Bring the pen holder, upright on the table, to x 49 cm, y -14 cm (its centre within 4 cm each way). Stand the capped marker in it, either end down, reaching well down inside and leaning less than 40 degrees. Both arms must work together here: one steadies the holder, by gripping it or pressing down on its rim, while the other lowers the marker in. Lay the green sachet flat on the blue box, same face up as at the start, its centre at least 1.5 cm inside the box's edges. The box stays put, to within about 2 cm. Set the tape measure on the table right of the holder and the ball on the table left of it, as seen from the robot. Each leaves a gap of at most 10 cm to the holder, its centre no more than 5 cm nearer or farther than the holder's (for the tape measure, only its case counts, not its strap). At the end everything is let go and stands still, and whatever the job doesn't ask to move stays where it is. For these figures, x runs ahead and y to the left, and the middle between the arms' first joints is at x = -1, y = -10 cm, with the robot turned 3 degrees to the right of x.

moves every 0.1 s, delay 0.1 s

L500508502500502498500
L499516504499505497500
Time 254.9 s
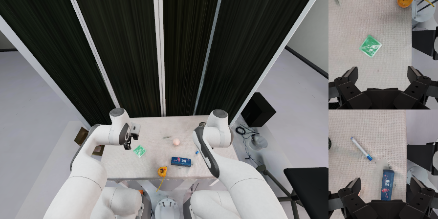C550 R567709345501600497495497400085e558620229 L440706351499600500491500400085e433621233

L499532508498510494500
L499547511497513491500
L499568515495518487500
L500581518494522484500
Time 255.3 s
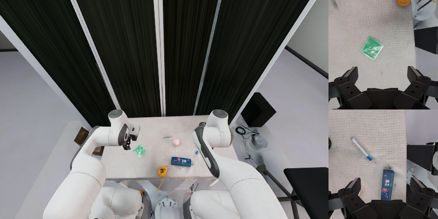C550 R567709345501600497495497400085e558620229 L439712353504600501482501402085e432619237

L500591520493524483500
L499596522493525483500
L497598523493526484500
L496598525493526485500
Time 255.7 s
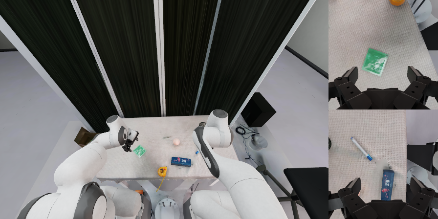C550 R567709345501600497495497400085e558620229 L439735358522597494458504409085e429614259

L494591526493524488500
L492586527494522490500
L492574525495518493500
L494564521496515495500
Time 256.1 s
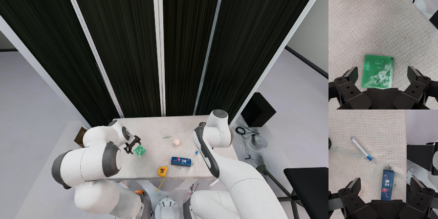C550 R567709345501600497495497400085e558620229 L439760362534592483439508421085e434616291

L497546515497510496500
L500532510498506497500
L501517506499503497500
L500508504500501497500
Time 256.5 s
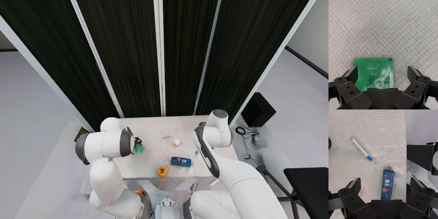C550 R567709345501600497495497400085e558620229 L437774366534591476431507428085e439624310

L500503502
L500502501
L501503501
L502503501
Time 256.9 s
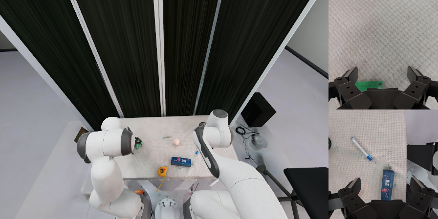C550 R567709345501600497495497400085e558620229 L437774367534591477431508428085e439624311

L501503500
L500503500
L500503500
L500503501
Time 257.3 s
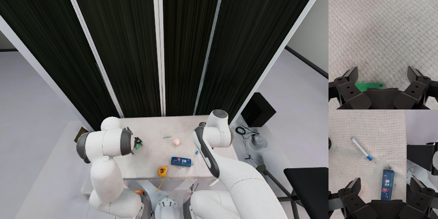C550 R567709345501600497495497400085e558620229 L438774367536590477431509428085e438625312

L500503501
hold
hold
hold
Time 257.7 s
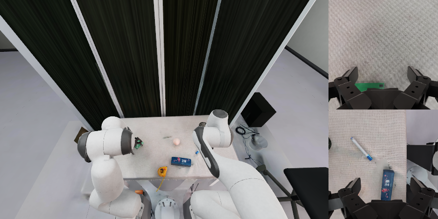C550 R567709345501600497495497400085e558620229 L438775367536590476431509428085e438625312

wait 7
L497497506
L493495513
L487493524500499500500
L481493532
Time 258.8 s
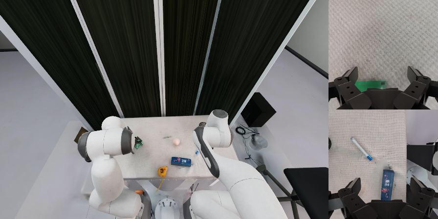C550 R567709345501600497495497400085e558620229 L437774369536590477431510428085e438626313

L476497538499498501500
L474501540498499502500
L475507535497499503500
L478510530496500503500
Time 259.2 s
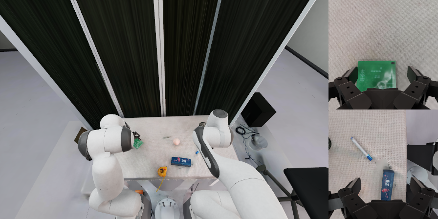C550 R567709345501600497495497400085e558620229 L433771380539590480433513427085e437628316

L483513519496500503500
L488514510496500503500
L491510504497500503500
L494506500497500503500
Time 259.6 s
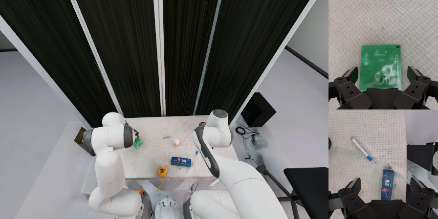C550 R567709345501600497495497400085e558620229 L429774387539590479433512426085e436632322

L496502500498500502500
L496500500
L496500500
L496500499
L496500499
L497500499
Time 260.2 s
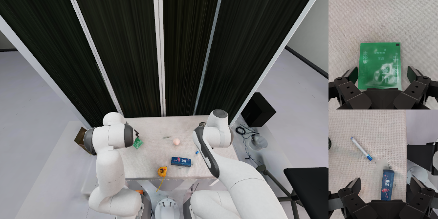C550 R567709345501600497495497400085e558620229 L428775387538590478433511427085e436633323

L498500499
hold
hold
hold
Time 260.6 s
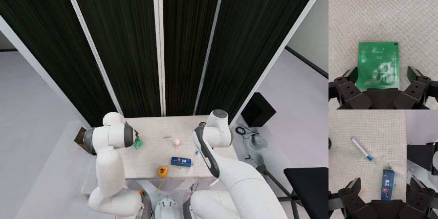C550 R567709345501600497495497400085e558620229 L428775387537590477433509426085e436633323

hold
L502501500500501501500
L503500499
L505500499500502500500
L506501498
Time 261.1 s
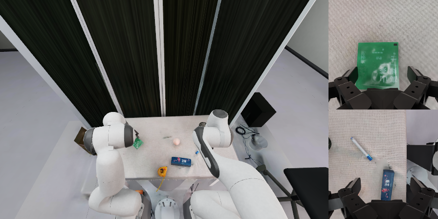C550 R567709345501600497495497400085e558620229 L428775386537590477433508427085e436633323

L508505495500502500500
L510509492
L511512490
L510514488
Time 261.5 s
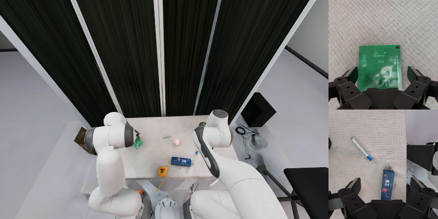C550 R567709345501600497495497400085e558620229 L430776386537590475431508428085e437634324

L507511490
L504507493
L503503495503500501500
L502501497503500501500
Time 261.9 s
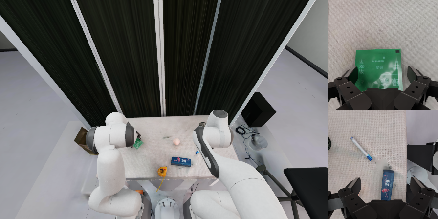C550 R567709345501600497495497400085e558620229 L432779384536589473431507428085e437635325

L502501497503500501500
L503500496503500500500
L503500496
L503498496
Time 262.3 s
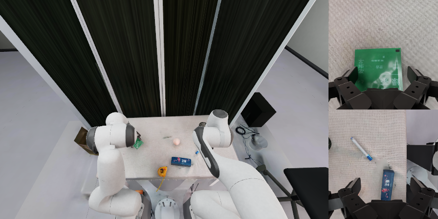C550 R567709345501600497495497400085e558620229 L432780384535590474430507428085e437635325

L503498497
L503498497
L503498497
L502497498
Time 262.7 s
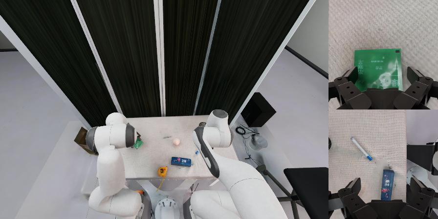C550 R567709345501600497495497400085e558620229 L432780383535590476431508428085e438634324

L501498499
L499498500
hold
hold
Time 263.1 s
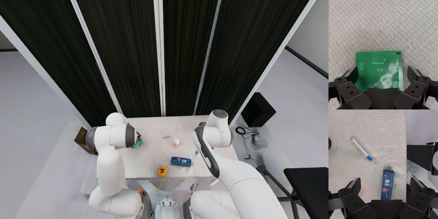C550 R567709345501600497495497400085e558620229 L433780383536590476431509429085e438634324

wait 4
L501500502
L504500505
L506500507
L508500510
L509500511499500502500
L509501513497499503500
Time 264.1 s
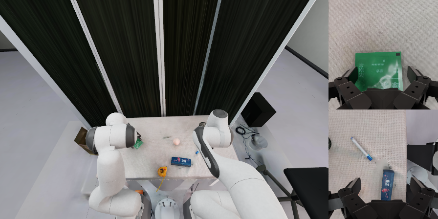C550 R567709345501600497495497400085e558620229 L433780383536590476430509429085e438634324

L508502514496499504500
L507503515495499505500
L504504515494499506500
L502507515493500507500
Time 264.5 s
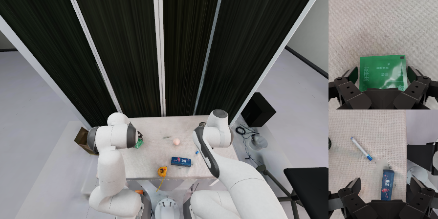C550 R567709345501600497495497400085e558620229 L437779384535590475431507428085e440634324

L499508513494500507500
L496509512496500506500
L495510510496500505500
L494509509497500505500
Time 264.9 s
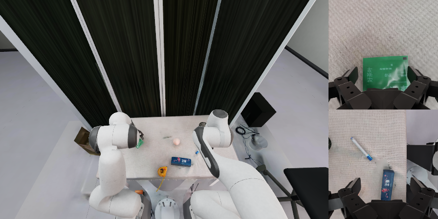C550 R567709345501600497495497400085e558620229 L438778385534590472430504428085e441634324

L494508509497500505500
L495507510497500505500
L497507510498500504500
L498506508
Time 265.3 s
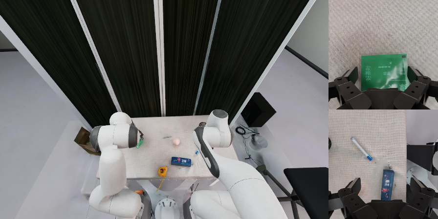C550 R567709345501600497495497400085e558620229 L437779386531590471430501428085e441635325

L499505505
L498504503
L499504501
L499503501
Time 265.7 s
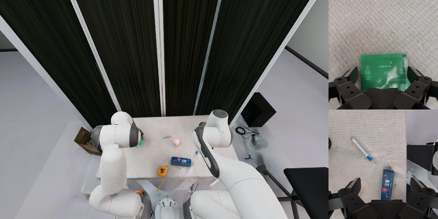C550 R567709345501600497495497400085e558620229 L437780387530590470431499428085e442637327

L499503500
L499503500
L499503500
L499503500
L499502500
L499502500
L499502500
L499502500
L499502500
L499502500
L499501500
L499500500
L498495501
L497491501501500499500
L494485502502499498500
L491480502503498497500
L488477501504498496500
L488475500505498494500
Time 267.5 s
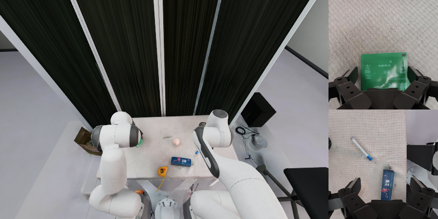C550 R567709345501600497495497400085e558620229 L435779388529591471431499427085e441637327

L490475499506498493500
L492474499506498492500
L498478498506498492500
L503481497505498493500
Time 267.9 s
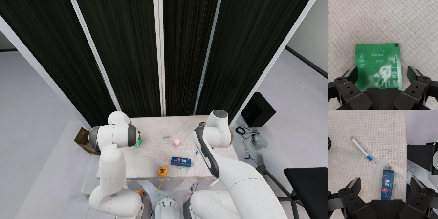C550 R567709345501600497495497400085e558620229 L429778390531591473432502427085e439636327

L507483496504498493500
L510483496503498494500
L510483496503499494500
L510483495503499494500
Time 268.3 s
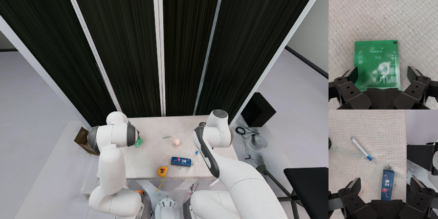C550 R567709345501600497495497400085e558620229 L428778390532591475432503426085e438636326

L510483495503499494500
L510483495503499494500
L509483495503499495500
L507484495502499496500
L505486496502499497500
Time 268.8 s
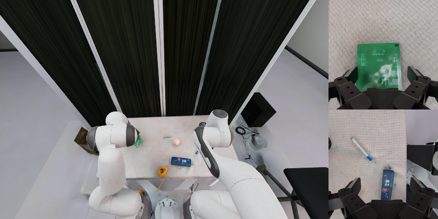C550 R567709345501600497495497400085e558620229 L429777390535591476433507426085e437635325

L503491498
L501496499
hold
L500504501
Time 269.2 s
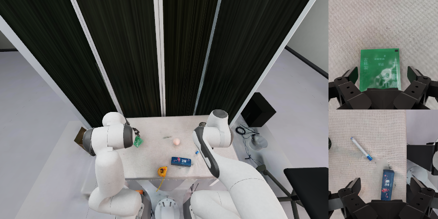C550 R567709345501600497495497400085e558620229 L430773388537590478434510426085e436632322

L500505502
L499505502
L499504502
L498504502
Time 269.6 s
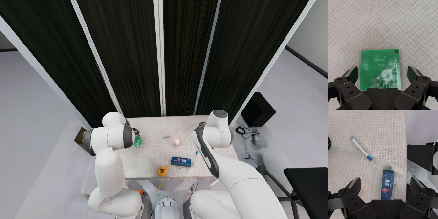C550 R567709345501600497495497400085e558620229 L431773388537590478434510426085e436632322

L498504502
L498504502
L498504502
L498503503
L499502504
L499501504
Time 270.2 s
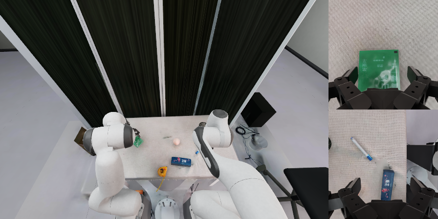C550 R567709345501600497495497400085e558620229 L431774388537590478434509426085e436632322

L499500504
L499500503
hold
hold
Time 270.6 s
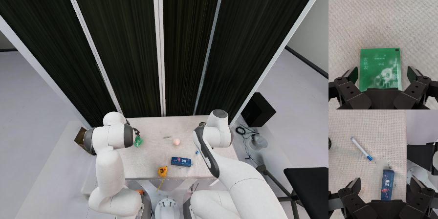C550 R567709345501600497495497400085e558620229 L430774389537590478434509426085e436633323

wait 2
L502506497
L504512495
L506517493
L508521492
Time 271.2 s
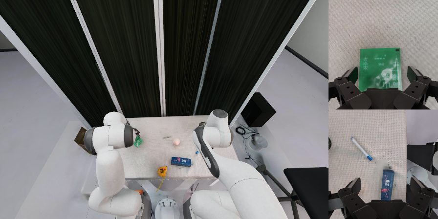C550 R567709345501600497495497400085e558620229 L431775389538590478434509425085e436634324

L507517494
L505511495
L503504496
L502500498
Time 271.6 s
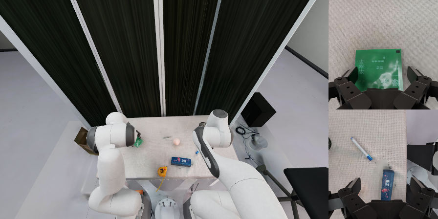C550 R567709345501600497495497400085e558620229 L432780387538590477434508425085e437636326

L502500498
L502500498
L502500498
L502500498
L502499499
L502498499
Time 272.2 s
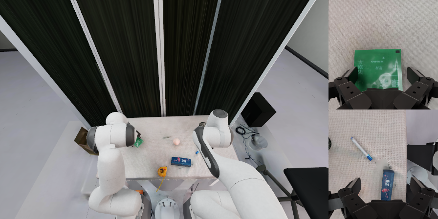C550 R567709345501600497495497400085e558620229 L432780387537590477434508425085e437636326

L502498499
L502498499
L502498499
L504498501
L506498503
L508497505
L509497507500501501500
L510498508499501502500
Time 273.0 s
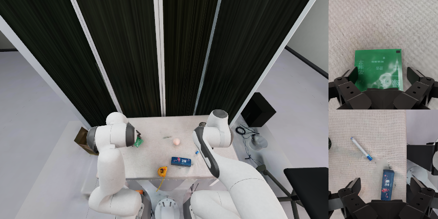C550 R567709345501600497495497400085e558620229 L432780387537590478434509426085e437636326

L510498509497500503500
L509499509495500504500
L508501508494499505500
L507503507492500506500
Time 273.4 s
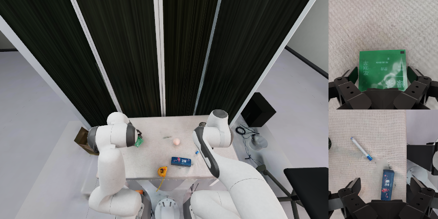C550 R567709345501600497495497400085e558620229 L435780389536591478433509426085e438636326

L505504506491500506500
L501504504492500505500
L497503503493500504500
L495502502494500504500
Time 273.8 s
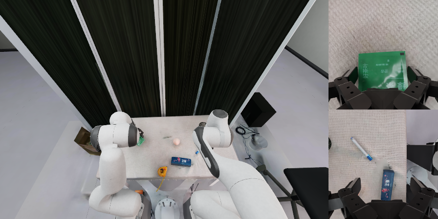C550 R567709345501600497495497400085e558620229 L438780391534591475433505426085e440637327

L495501501495500504500
L495501501495500503500
L495501501495500503500
L495501501496500503500
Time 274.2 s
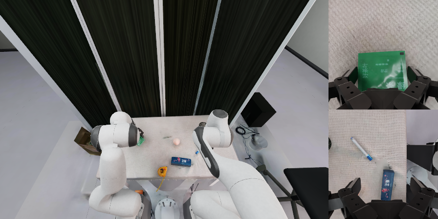C550 R567709345501600497495497400085e558620229 L438780391533591474433503426085e440638328

L496501501497499502500
L498500500
hold
hold
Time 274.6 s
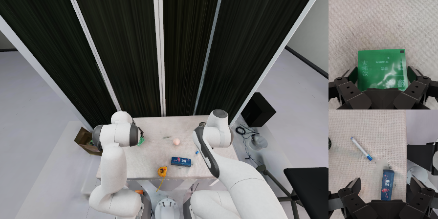C550 R567709345501600497495497400085e558620229 L437781391531590471433499426085e441639329

hold
hold
L499500499500500500460
L499500499500500500460
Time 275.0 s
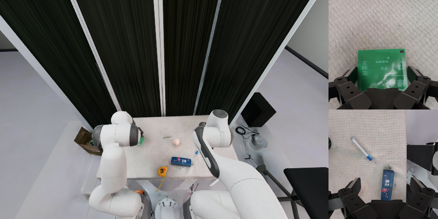C550 R567709345501600497495497400085e558620229 L437781392531590471433499426084e441639329

L499500499500500500460
L500501498500500500460
L500496498500500500460
L500492498500500500460
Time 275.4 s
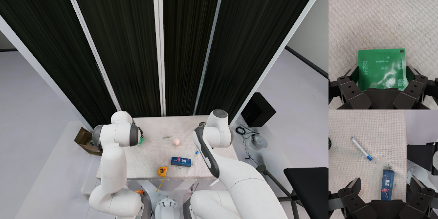C550 R567709345501600497495497400085e558620229 L436780392531590471433499426079e441639329

L506485494500500500460
L512478491
L527471484
L540465476
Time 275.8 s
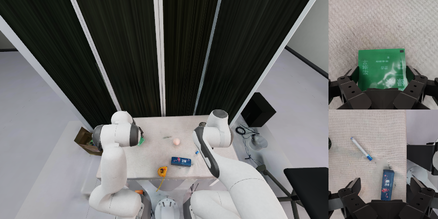C550 R567709345501600497495497400085e558620229 L437779392530591470433498426079e441638328

L557465464
L569467455
L578472450
L581476447503500499490
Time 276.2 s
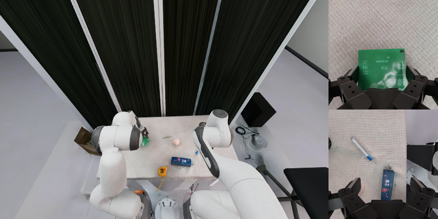C550 R567709345501600497495497400085e558620229 L453773385530590468433496426079e445632321

L582479447504499499490
L582480447504498498490
L581480448503498497490
L579480449503498497490
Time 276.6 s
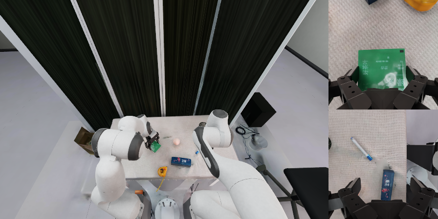C550 R567709345501600497495497400085e558620229 L478770371528591468432495427079e451626311

L577480451503498497490
L577480452503497497490
L576481452503497497490
L575482453503497498490
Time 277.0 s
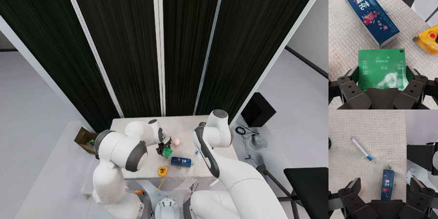C550 R567709345501600497495497400085e558620229 L503767357529590468432496427079e455623304

L566486457503498498490
L559489462503498498490
L545494471502498497490
L535498479502497497490
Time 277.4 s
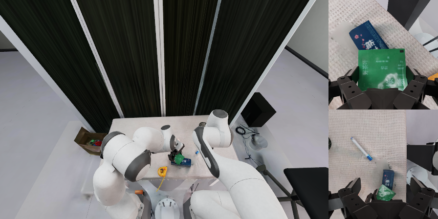C550 R567709345501600497495497400085e558620229 L525766343528591469431496427079e460623299

L521504489502497498490
L512510496501497498490
L506512499501497498490
L504513501
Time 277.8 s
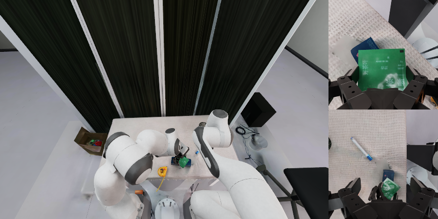C550 R567709345501600497495497400085e558620229 L531766339529591470432497427079e463623298

L505510502
L506507502
L506503502501500497490
L507501503501500497490
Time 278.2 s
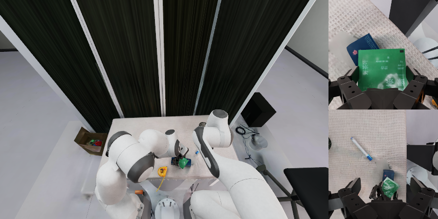C550 R567709345501600497495497400085e558620229 L531770338528591470433496425079e464624299

L507499503502500497490
L507499503502500497490
L506499502501500497490
L506499502501500497490
L505500502501501497490
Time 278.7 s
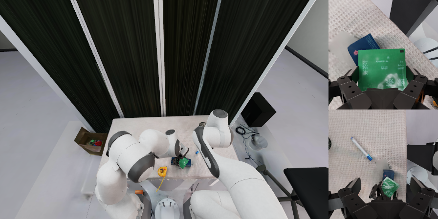C550 R567709345501600497495497400085e558620229 L531770339529591470434497425079e465624300

L503500502
L501501502
hold
hold
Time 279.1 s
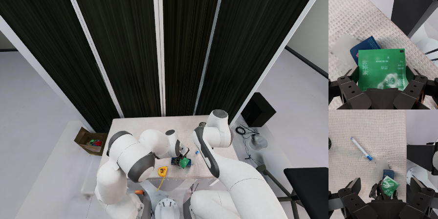C550 R567709345501600497495497400085e558620229 L532770339530591471433499426079e465625300

hold
hold
hold
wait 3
L500499499500500500514
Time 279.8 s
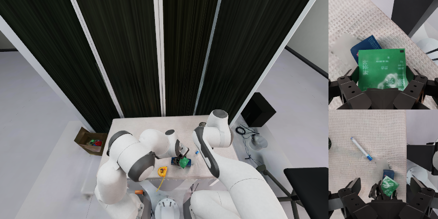C550 R567709345501600497495497400085e558620229 L532770339531591471433499426079e465625300

L500499499500500500506
L500499499500500500506
hold
hold
